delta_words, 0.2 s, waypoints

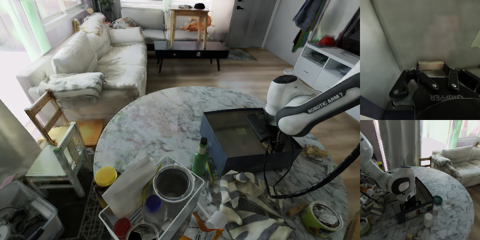R 429 575 542, 21 98 2, -12 1 99, 74. Camera 585, 3 63 78, 100 -5 0

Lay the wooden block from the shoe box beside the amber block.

R left 2 up 6 near 3 tipaway 0 close 40
